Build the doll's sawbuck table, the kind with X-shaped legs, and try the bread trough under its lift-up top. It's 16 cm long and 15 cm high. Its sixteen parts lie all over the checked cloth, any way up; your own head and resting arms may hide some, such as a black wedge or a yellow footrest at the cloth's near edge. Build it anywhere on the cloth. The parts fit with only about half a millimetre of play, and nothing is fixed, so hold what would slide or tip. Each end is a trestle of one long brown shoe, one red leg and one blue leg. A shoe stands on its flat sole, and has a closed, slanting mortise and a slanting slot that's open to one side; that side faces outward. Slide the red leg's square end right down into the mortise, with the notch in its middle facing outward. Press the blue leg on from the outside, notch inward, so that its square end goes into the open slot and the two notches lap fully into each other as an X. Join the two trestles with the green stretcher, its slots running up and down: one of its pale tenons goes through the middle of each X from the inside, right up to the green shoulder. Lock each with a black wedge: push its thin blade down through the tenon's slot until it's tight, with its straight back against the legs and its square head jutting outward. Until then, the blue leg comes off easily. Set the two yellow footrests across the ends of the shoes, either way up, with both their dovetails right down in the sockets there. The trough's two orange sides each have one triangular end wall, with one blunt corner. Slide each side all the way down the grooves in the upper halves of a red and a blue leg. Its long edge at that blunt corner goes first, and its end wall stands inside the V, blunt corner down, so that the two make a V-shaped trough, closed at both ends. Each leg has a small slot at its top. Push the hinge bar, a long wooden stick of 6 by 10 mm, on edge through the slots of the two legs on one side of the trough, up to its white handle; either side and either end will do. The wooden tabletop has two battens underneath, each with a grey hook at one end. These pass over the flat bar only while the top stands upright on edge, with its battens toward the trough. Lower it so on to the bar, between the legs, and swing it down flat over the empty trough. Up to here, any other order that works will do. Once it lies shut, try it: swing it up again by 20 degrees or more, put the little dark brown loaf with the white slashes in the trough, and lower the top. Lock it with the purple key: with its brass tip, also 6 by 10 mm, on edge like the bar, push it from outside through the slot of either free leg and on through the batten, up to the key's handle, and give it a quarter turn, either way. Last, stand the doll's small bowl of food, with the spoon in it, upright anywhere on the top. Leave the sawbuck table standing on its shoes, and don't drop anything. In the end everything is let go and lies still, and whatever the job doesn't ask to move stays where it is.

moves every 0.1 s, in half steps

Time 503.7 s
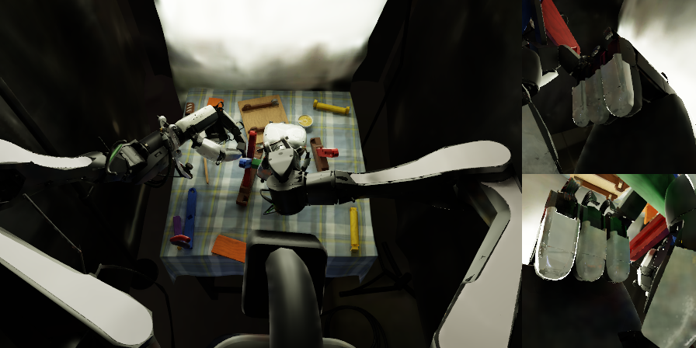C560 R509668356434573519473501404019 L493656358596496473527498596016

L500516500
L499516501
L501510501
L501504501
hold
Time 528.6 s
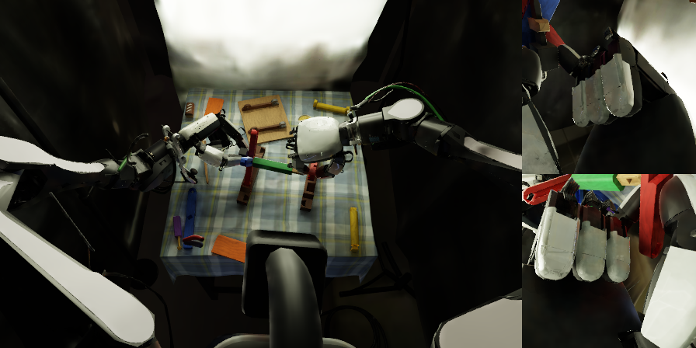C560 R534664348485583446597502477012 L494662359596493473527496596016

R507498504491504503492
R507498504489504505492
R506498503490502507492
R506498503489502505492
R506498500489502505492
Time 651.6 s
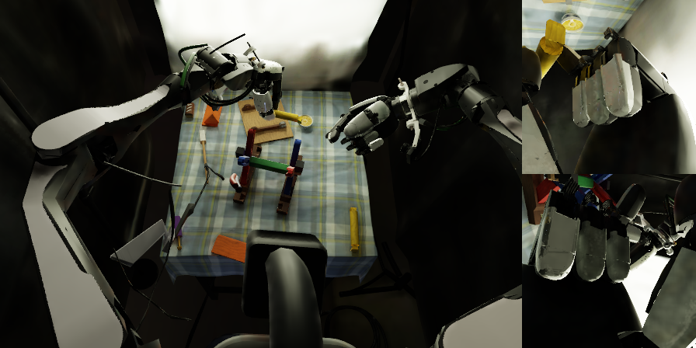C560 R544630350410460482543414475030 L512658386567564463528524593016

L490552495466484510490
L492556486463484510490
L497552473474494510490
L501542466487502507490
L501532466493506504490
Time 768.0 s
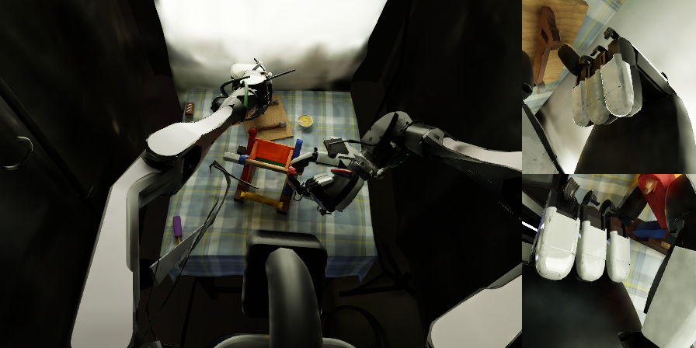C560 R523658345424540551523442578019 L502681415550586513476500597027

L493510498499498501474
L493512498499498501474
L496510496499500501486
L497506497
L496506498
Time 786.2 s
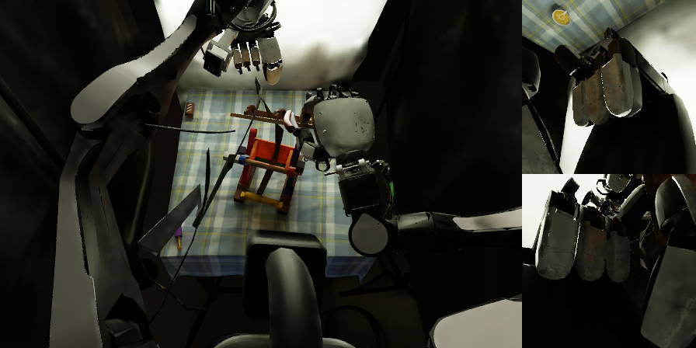C560 R524621349419538545489564424007 L510627384572566480472555579017

R506512483481496529497
R506512486481496529497
R508514485479496528497
R508514485479496528497
R508514485478496529497
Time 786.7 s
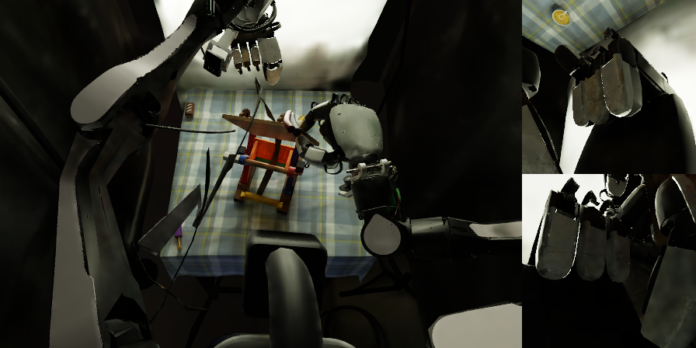C560 R524622345408518534476543413007 L510627384572566480472555579017

R508516485478496529497
R510518488479496528497
R512520489481496526497
R512522489479496528497
R509524486479496528497
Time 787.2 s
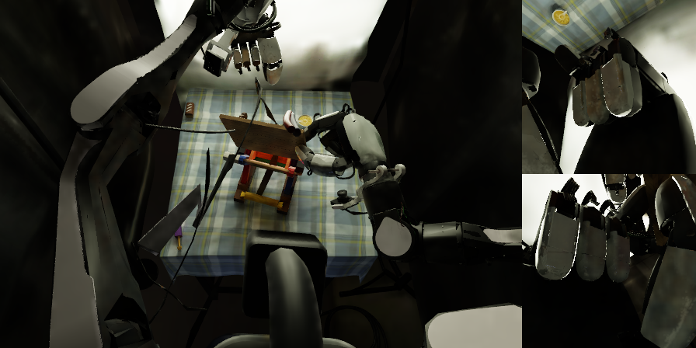C560 R523624341404497528472521406007 L510627384572566480472555579017

R509528486479496525497
R509530486479496522497
R509524492485498514497
R506522497493500504497
R504520499
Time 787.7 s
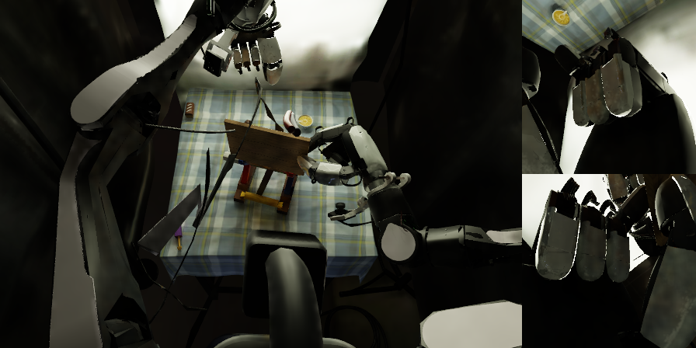C560 R525629339405485527472505404007 L510627384572566480472555579017

R501520499497500503497
R500520497496500504497
R500522497496500504497
R500518500
R500512500
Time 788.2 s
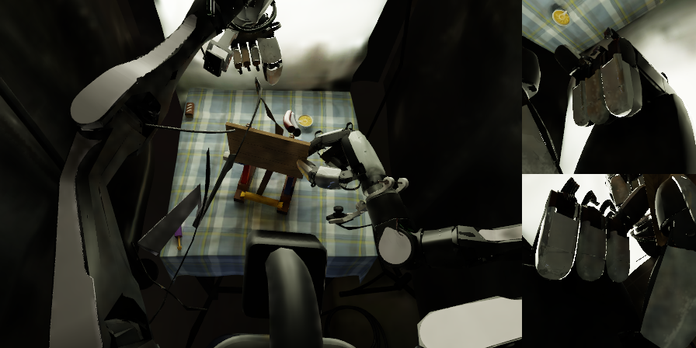C560 R525633338405483527472503404007 L510627384572566480472555579017

R500506500
hold
hold
R500508500
R499514501497500503497
R496516501
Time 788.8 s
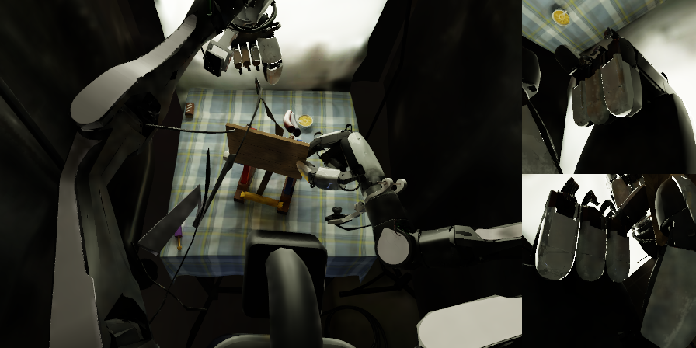C560 R525634339405482527472502404007 L510627384572566480472555579017

R497516500
R496510498
R499506499
hold
hold
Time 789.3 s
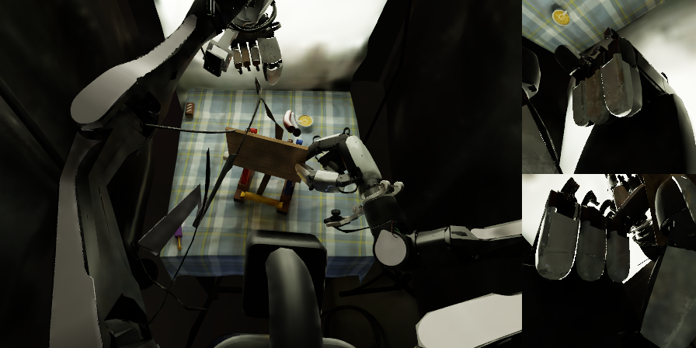C560 R524636338405482527472501404007 L510627384572566480472555579017

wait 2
R500506500501500501497
R499510501
R500516500
R500518500
R500518500
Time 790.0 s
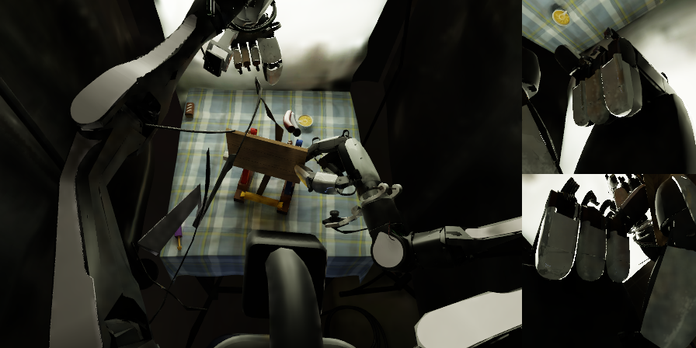C560 R524638339406481527472502404007 L510627384572566480472555579018

R500516500
R500516500
R500516500
R500512500
R500508500
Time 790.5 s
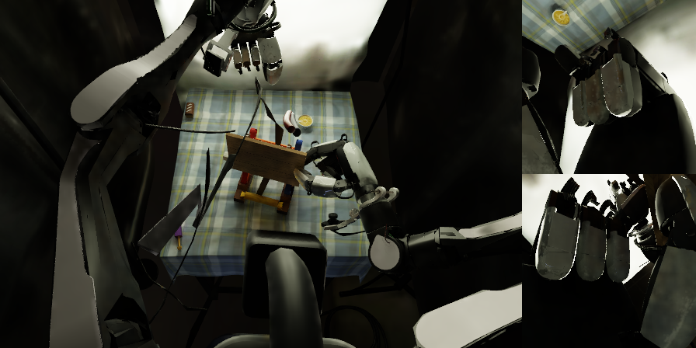C560 R524641338406481527472502404007 L510627384572566480472555579018

hold
hold
hold
R499502499497500500514
R497502497497500500509
R496502496497500500505
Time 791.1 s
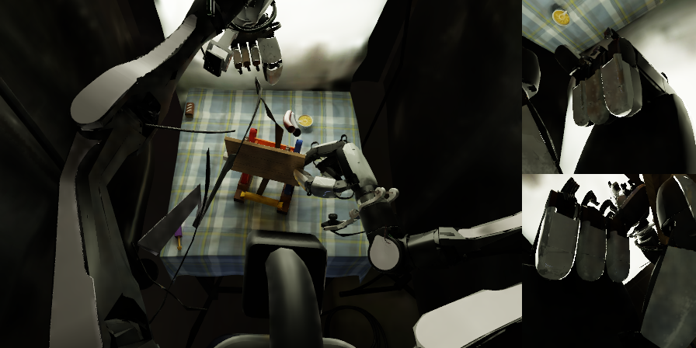C560 R524641338406481527472501404008 L510627384572566480472555579018

R497504497
R494502497
R497502497
hold
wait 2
R501506499504500496500
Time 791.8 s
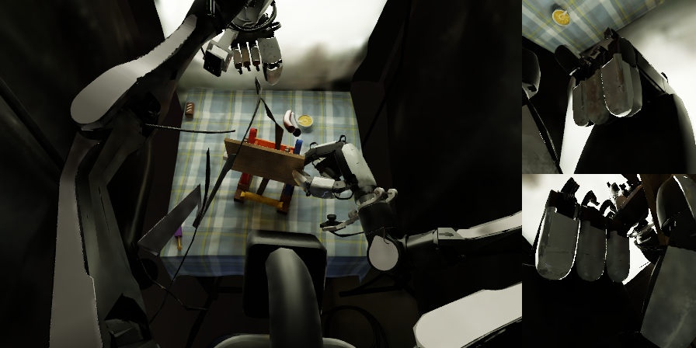C560 R524641338406481527472501404008 L510627384572566480472555579018

R504508499510502493500
R504504502499502499500
R503502506487500504500
R504498510474500508500
R505492517467500509500
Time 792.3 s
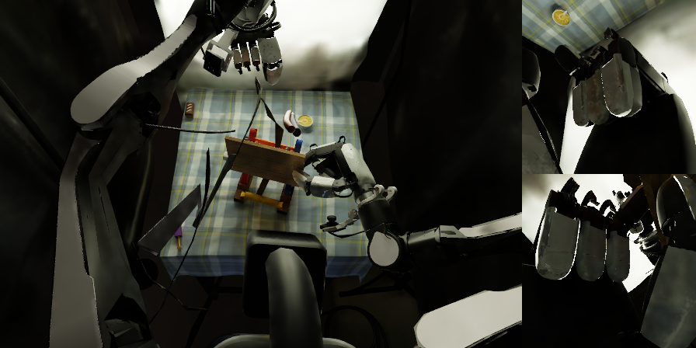C560 R524643339406483529472491405008 L510627384572566480472555579018

R509490522464500509500
R513488526466500510500
R512488527467500512500
R512490527467500512500
R509490524474502510500
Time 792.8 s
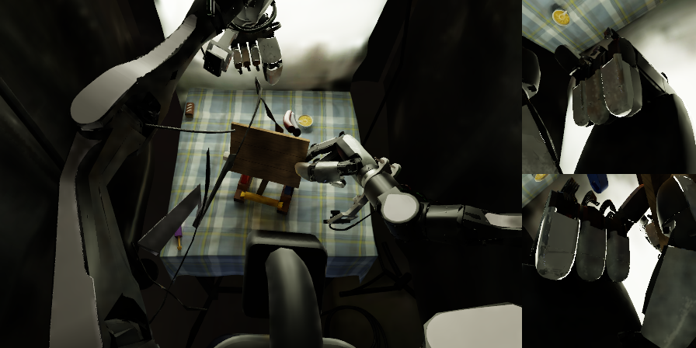C560 R525644343407486535474458413008 L510627384572566480472555579018

R508488520481502509500
R504492516484500507500
R502494514483500508500
R502494514484500509500
R500496511484498509500
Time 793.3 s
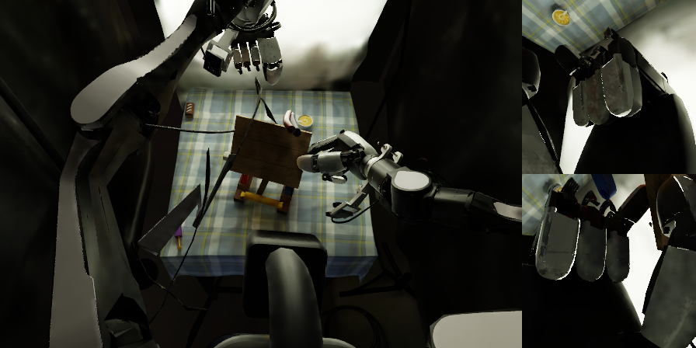C560 R526644345408487537476442422008 L510627384572566480472555579018

R501498513483500508500
R502498514483500508500
R501496516483500508500
R501496516483500508500
R500496514484502509500
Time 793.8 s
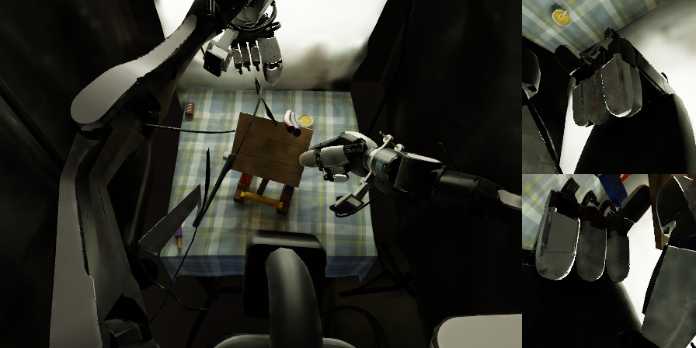C560 R528645347409489540479429433008 L510627384572566480472555579018

R500498514484502509500
R500500514483500508500
R500500514483500508500
R501500516483500508500
R501502513481502506500
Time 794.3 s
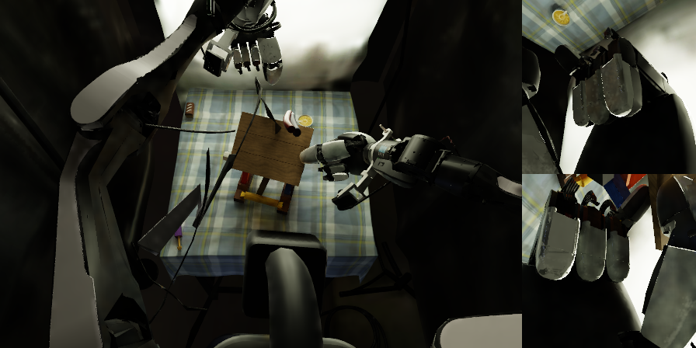C560 R528646349409491541484418446008 L510627384572566480472555579018

R501502516484502507500
R501502513484500507500
R501504513481500506500
R501504513481502506500
R501508516474502508500
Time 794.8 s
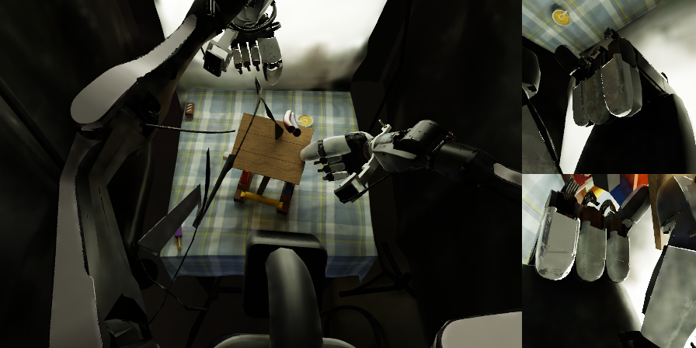C560 R528648350409494542488409461008 L510627384572566480472555579018

R502514514466502510500
R502516517466502510500
R502518517469502510500
R501512513480502505500
R501512510481502504500
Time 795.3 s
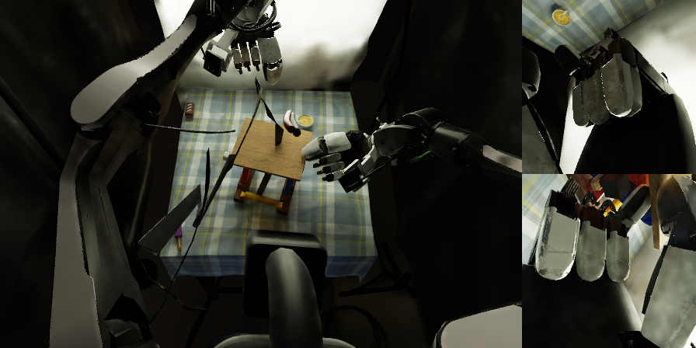C560 R529651352410498544495401485008 L510627384572566480472555579018

R498510507479500506500
R500512508479500506500
R500512508483500505500
R500510506486500505500
R501510504487500504500
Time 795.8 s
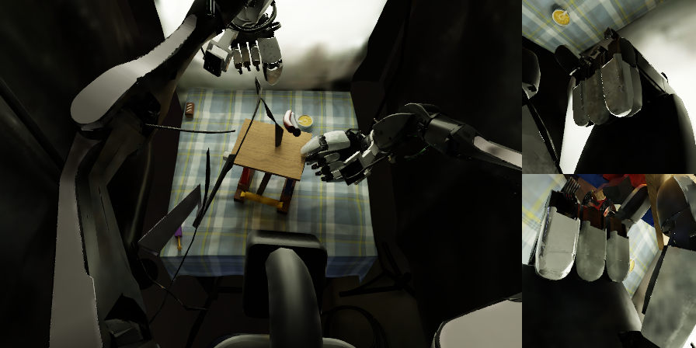C560 R528652353410499544502400501008 L510627384572566480472555579018

R501508504492500500500
R500506503
R501506501
R501506501
R503506500
R503506500
R503506500
R503506500
R503506500
R501506501
R501506501
R503504500
R503504500
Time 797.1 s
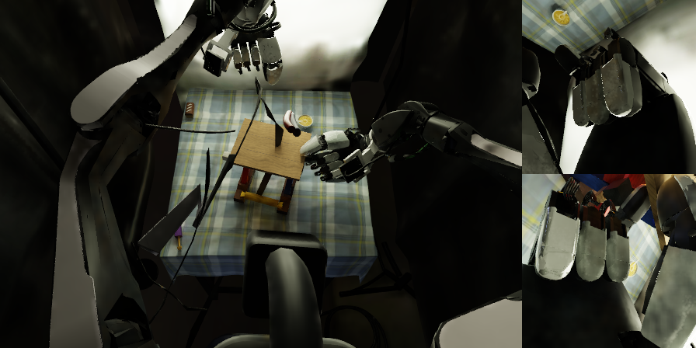C560 R528652353410499544502400503008 L510627384572566480472555579018

R503504500501500499510 L481488506503498497540
R503504500501500499510 L464476512507496493540
R501504499501500499508 L443496521516496493531
R501502499500500500507 L433524525523498495518
R501502499499500499506 L433542522523500495512
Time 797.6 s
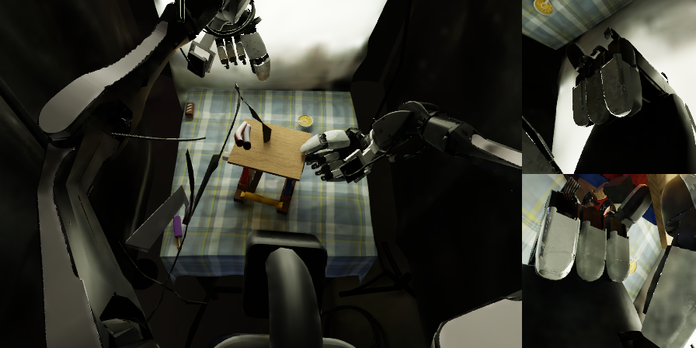C560 R529652354410499544502400502013 L503626388575564487473548583050

R501502499499500499505 L431546520526500495508
R500502497500500500505 L433546522528500495506
R500502497500500500505 L440542518527502497506
R500502497500500500505 L440544518524502497505
R500502497500500500505 L439546519527504497505
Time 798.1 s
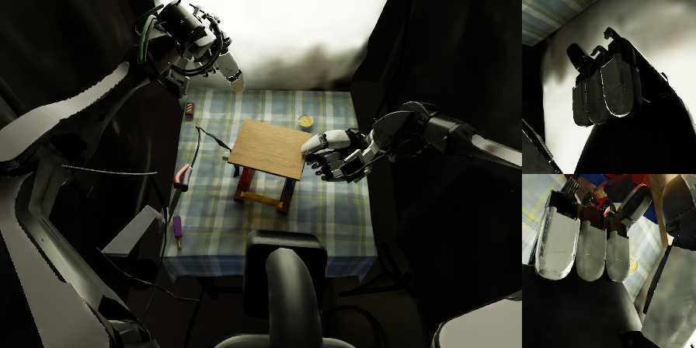C560 R529653354410500545502400502013 L489638393578562502475528593053

R500502497500500500505 L437548521527504497505
R500500497499498499505 L440544518521504499505
R500500497497498500505 L446540515518506502505
R497500497499498501505 L450536517517506501505
R497500497 L448536518516506502500
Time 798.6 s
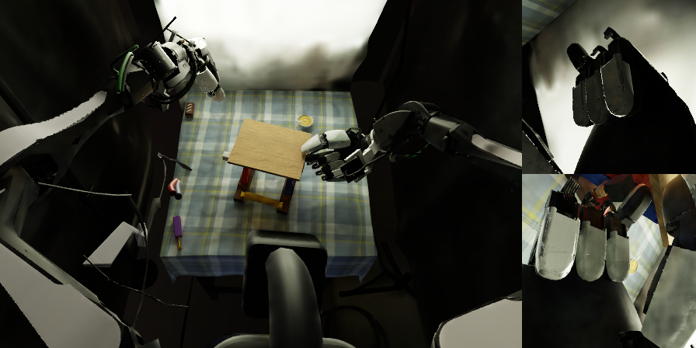C560 R529653354410500544501400502014 L478647397579560509479514597053

R497500497 L443542521515508505500
R497500497 L440548524515512505500
R497500497 L436550525514512506500
R497500497 L454530516508508506500
R497500497 L457532516505510509500
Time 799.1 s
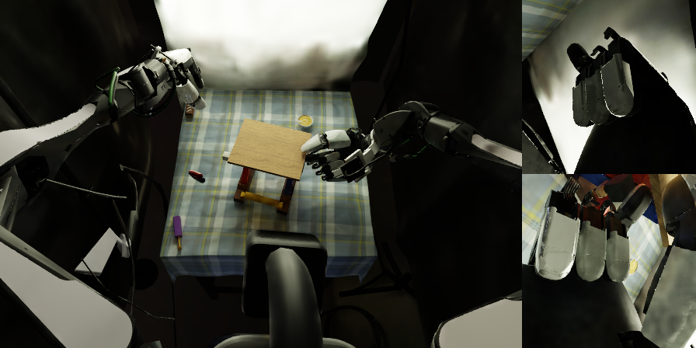C560 R529653354410500544502400502014 L465658402578562508488502599054

R497500497 L457540521504512504500
L448554524504514507500
L466534516503508506500
L473528515501506504500
L474532516500508503500
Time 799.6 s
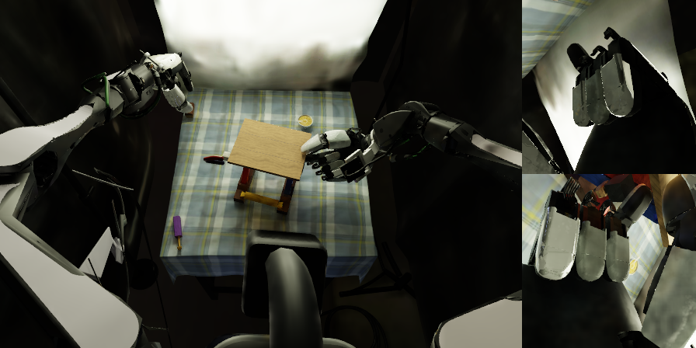C560 R529653354410499544502400502014 L456666406577564504496500600054

L471538513500508506500
L466534513501506510500
L477524513500502506500
L491514508
L497514506
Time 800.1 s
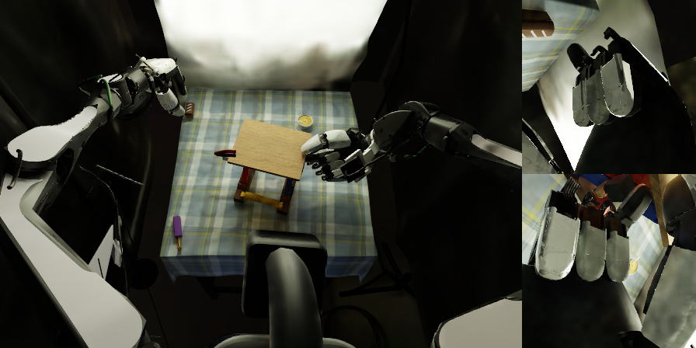C560 R529653354410499544502400502014 L450672409573568502498500600054

L497516503499502501500
L493518504
L494516505498502504500
L494516505
L496516504
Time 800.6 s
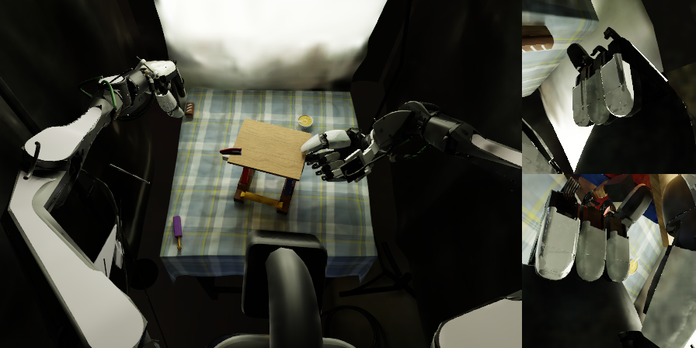C560 R529653354410499544502400502014 L448676410572569500499501600054

L497512503500502503500
L500506503
hold
hold
hold
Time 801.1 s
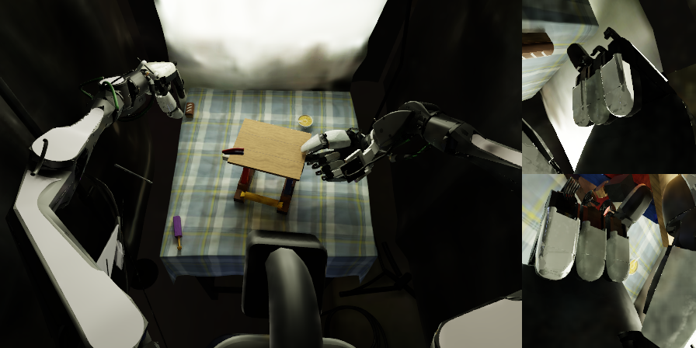C560 R529653354410499544502400502014 L447677410572570500500500600054

hold
R500498503 L514510498
R498494504 L523516498
R498492507 L530520497
R500492506 L526516495
R500492508 L523514495
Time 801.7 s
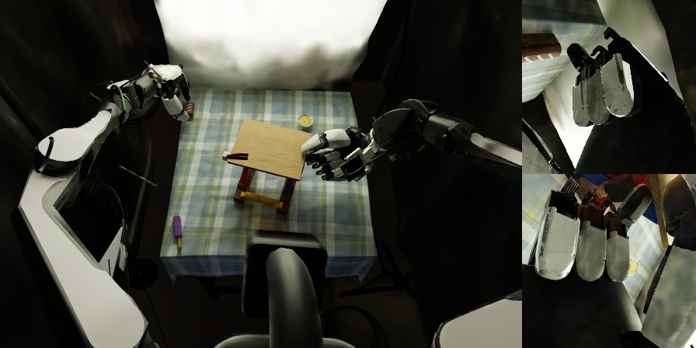C560 R529653354410501543501400503014 L451679410571570500500500600054

R500492508 L516512499
R500490508 L513510499
R501490510 L516512499
R503492509 L513510499
R503492509 L510510499
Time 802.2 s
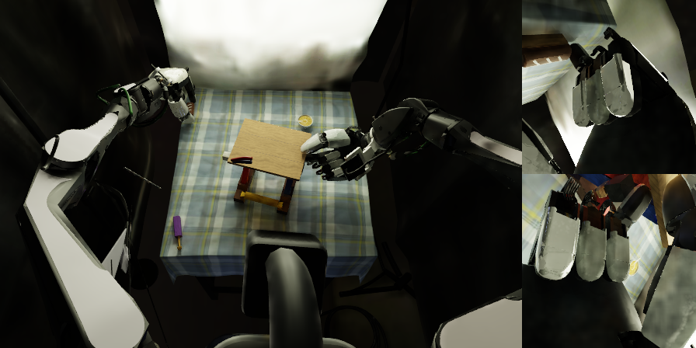C560 R529652354410501543500400504014 L455682410572570500500500600054

R501492507 L510508502
R501492507 L504506502
R501494507
R503494509
R503494509
R501494507
R501492507
R501492507
R503494509
R503494509
R503494509
R503494509
R501492507
R501492507
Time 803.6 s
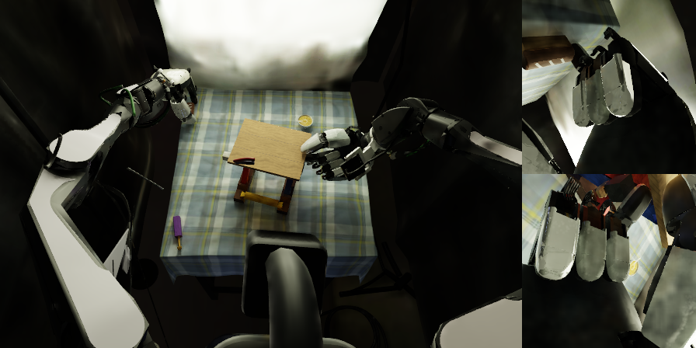C560 R529652354410501543500400504015 L456683410572570499500500600054

R501494507 L500500500500500500460
R503494509 L500500500500498500460
R503494509 L500500500500498500460
R503492509 L501500499500500500462
R501492507 L501500499500502500462
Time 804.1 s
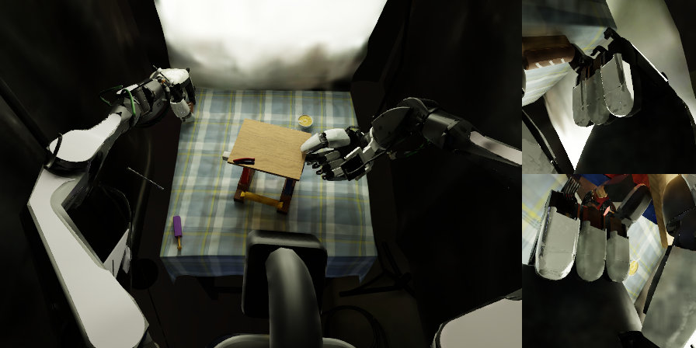C560 R529652354410501543500400504015 L455683411571570501499500600041

R501494507 L501500499500502500462
R503494509
R503494509
R501494507
R501494507
R501492507
R503492509
R503494509
R503494509
R501494507
R501494507
R503494509
R503492509
R501492507
R501494507503502503496 L504474499
R503494509 L507448496501502499490
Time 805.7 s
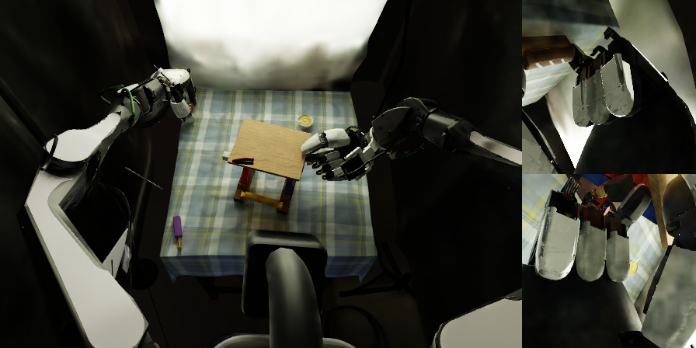C560 R529652354409501542500400504015 L456681410571570499500501600041

R501490513507506502500 L512444489503512500490
R499484517513510502500 L510452485501516501490
R501478513526508498500 L511462479500520506490
R501472504534504495500 L512464478501520507490
R504466499538502494500 L521456472503530506490
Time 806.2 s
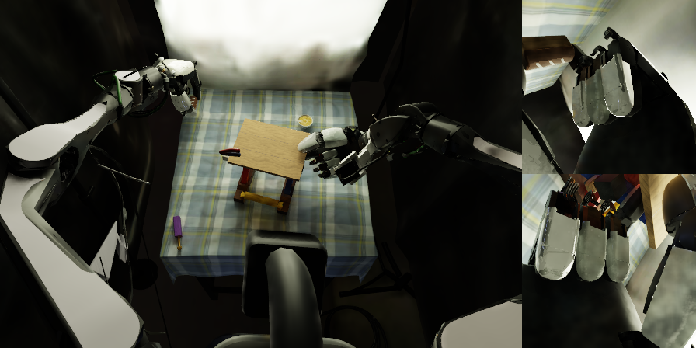C560 R527651355410498544496401488015 L460671405569571489515501599041

R504466496540504493500 L528450466501536504490
R503466494540504493500 L528448466500540506490
R502464490540502496500 L527452467500540506490
R502468487538500494500 L527454467500540506490
R502472484537500493500 L528456468500540506490
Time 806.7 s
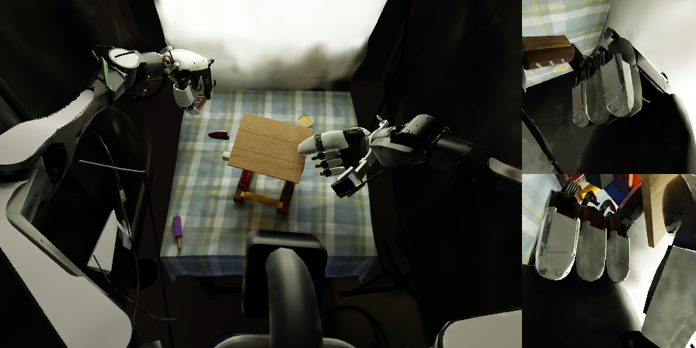C560 R527647353410493543487411457015 L467660396558574466547504588041

R500476486531500495500 L531458468501540504490
R499478487523500498500 L531458468500540503490
R502482490520500498500 L532458467498540504490
R500484492520500498500 L535456467498540504490
R500486492520500498500 L538454464500540503490
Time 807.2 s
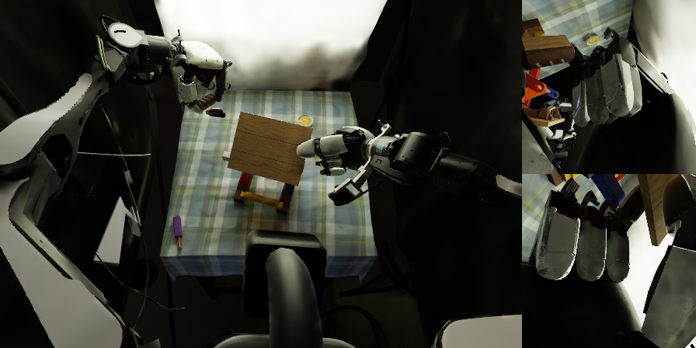C560 R526643351410488541483422440015 L474650388540576448574507567041

R500488489520500498500 L539452463500540503490
R500488489517500498500 L542452460498540504490
R502490487516500496500 L545450460498538504490
R503492492511500498500 L535466473500524500490
R502494490511500498500 L526474481500516500490
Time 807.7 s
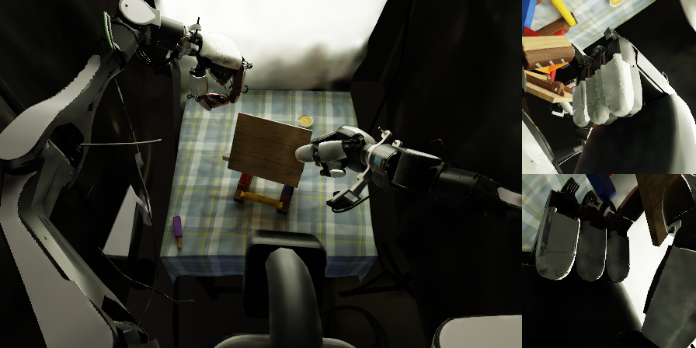C560 R526642348409486539481431430015 L482641380522576439589510545041

R502492493514500498500 L520474481501514501490
R500492489517500495500 L515480486501510501490
R502494487517500495500 L513488493
R502496487517500495500 L504496499
R502498487517500495500
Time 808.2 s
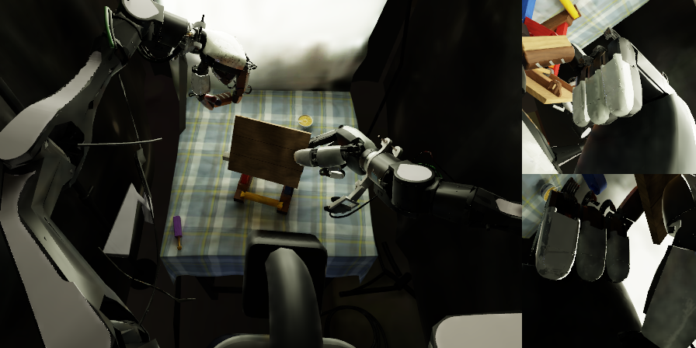C560 R525641347409483537478444420015 L484638378519577439591510541041

R500498486516500493500
R499500484516500493500 L503498500
R498498483523500492500 L503498500
R499500482530500488500
R498504477534500487500
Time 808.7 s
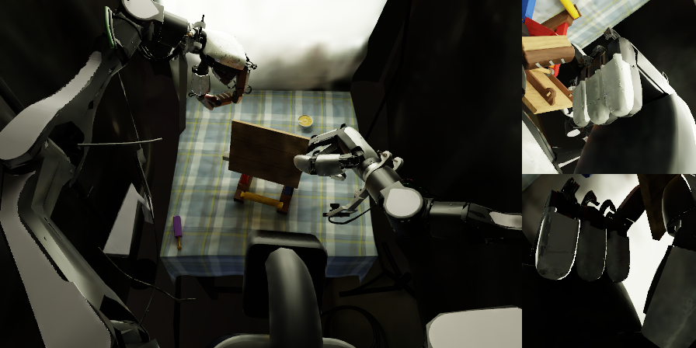C560 R525639344408481533475465410015 L484638378519577439591510541041

R497508476530500488500
R499510482517502492500
R499508484516502493500
R498504486523500492500
R496506487520500495500
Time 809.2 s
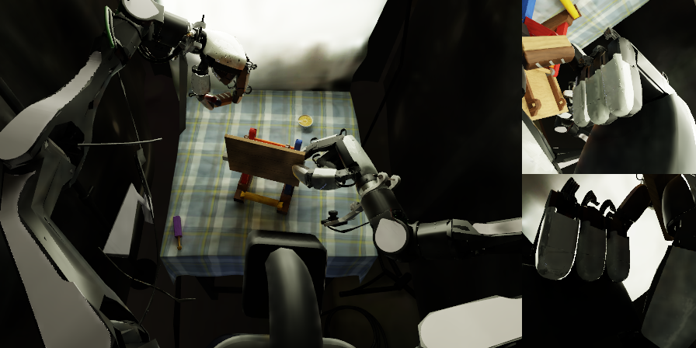C560 R524639340406482530473486405015 L484638378519577439591510541041

R500508492514502495500
R503508494516502493500
R503506497514502495500
R502508496511500495500
R503506500507500496500
